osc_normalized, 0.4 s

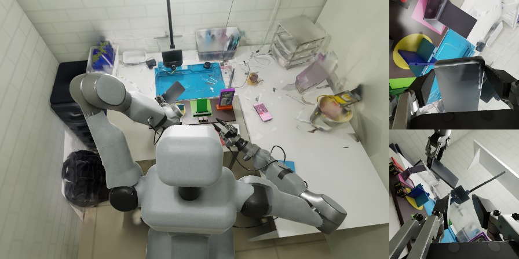R 419 -108 174, 60 77 22, 29 -47 83, 36. L 534 165 174, 77 18 -61, 36 66 66, 71. Camera -187 -14 1140, 50 1 -87, 4 -100 1

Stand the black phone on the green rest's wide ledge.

[0.000, 0.000, 0.000, 0.000, 0.000, 0.000, 0.26, 0.146, -0.466, -0.166, 0.360, -0.176, -0.516, 0.40]
